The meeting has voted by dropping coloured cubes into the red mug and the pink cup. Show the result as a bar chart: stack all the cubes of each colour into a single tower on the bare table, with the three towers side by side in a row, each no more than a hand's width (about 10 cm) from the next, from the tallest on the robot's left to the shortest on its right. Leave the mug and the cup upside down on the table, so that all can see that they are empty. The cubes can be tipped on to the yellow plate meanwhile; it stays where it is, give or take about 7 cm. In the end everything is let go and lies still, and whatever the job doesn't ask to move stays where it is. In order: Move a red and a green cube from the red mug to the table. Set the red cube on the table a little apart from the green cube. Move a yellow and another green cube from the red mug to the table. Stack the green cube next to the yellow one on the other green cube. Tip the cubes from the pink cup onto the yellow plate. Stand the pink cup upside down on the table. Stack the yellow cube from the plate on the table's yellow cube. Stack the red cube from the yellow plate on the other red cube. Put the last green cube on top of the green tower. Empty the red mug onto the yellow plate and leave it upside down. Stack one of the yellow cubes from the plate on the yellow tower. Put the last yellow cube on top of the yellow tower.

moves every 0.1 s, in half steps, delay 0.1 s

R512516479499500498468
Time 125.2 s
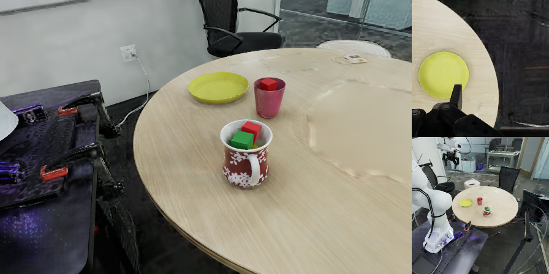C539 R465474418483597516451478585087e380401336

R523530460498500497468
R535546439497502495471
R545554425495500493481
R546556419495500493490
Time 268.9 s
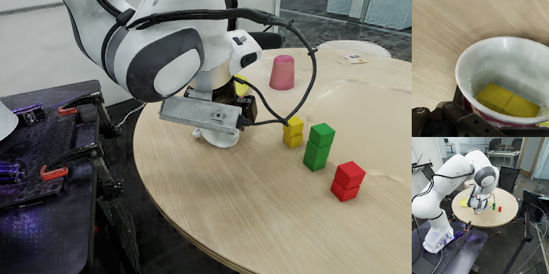C539 R502589367513591539408496539084e447444299

hold
R496502501
R496504501
R496506501
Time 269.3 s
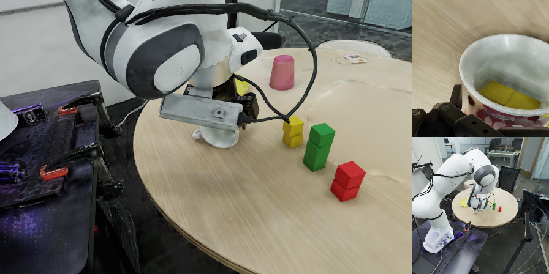C539 R502588367513592538408497538087e446443300

R497504500
hold
hold
hold
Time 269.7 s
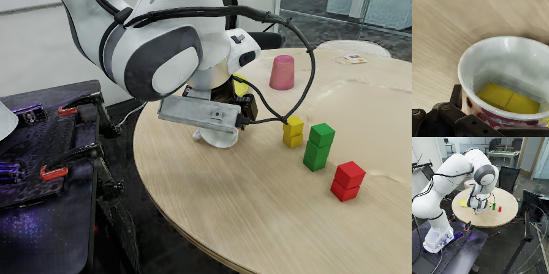C539 R502589367513591538408497539087e447443301

R500502500493500505500
R499502498484500509500
R499502496469498514500
R500502490457498518500
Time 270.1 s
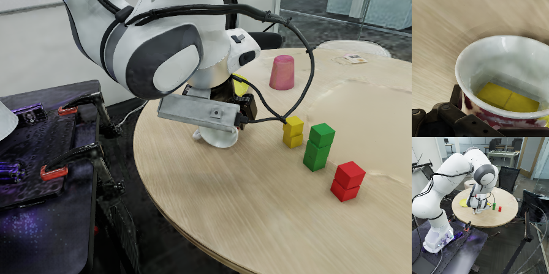C539 R501589367512592536408496539087e447442303

R505498487448498519500
R505496487444500522500
R504494485444500522500
R504496485446500523500
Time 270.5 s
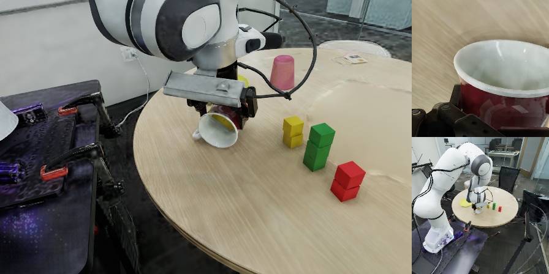C539 R501589367501599511408497538087e449435316

R503496483447500522500
R501498484448500524500
R498500487449500525500
R496502488449502525500
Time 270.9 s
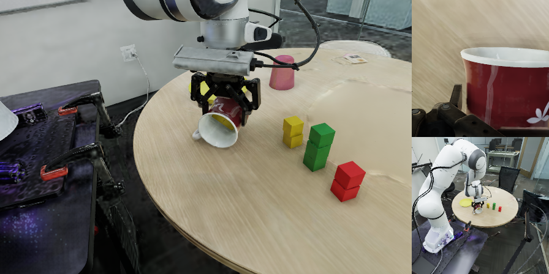C539 R501588365493599487407499538087e450433327

R496508491452502526500
R495514493453502528500
R495520496469504522500
R494524499483504517500
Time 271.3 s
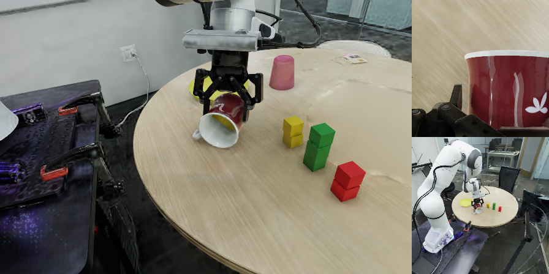C539 R501586364486592463407501537087e452434337

R493524497493506515500
R491520494496506512500
R491518494498506511500
R489514498498504511500
